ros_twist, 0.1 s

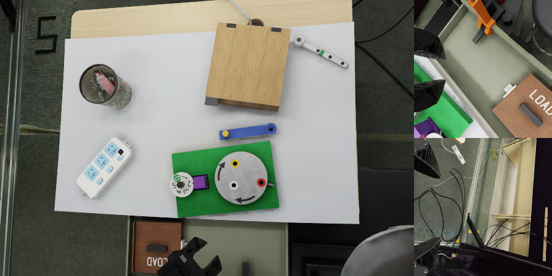R 486 -335 195, 79 22 -57, 27 -96 0, 92. L -33 336 89, 13 -21 -97, 72 69 -5, 31. Camera 147 216 865, 10 17 -98, 3 -99 -17

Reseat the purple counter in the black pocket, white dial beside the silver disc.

right_twist: {linear: {x: 0.000, y: 0.000, z: 0.000}, angular: {x: 0.00, y: 0.00, z: 0.00}}
right_gripper: {position: 0.092}
left_twist: {linear: {x: 0.069, y: 0.036, z: 0.005}, angular: {x: 0.01, y: -0.14, z: -0.19}}
left_gripper: {position: 0.034}
